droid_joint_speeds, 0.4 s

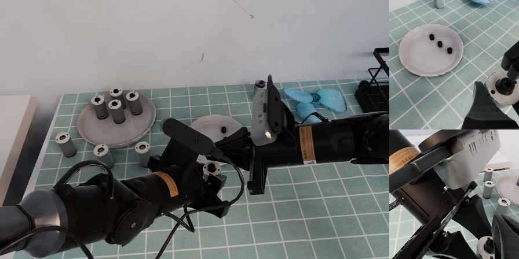R joints 25 108 -58 -78 -54 46, 333 23 166, 18 93 -32, 98 -19 -1, 0. L joints -38 93 -44 0 -9 0, 326 27 112, 60 -51 -61, -65 -76 0, 30. Camera 18 36 566, 67 3 -74, -1 -100 -5

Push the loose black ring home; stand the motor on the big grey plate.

[0.00, 0.10, 0.03, 0.02, 0.00, -0.09, 1.00, 0.01, -0.01, -0.01, 0.08, -0.03, -0.05, 0.86]
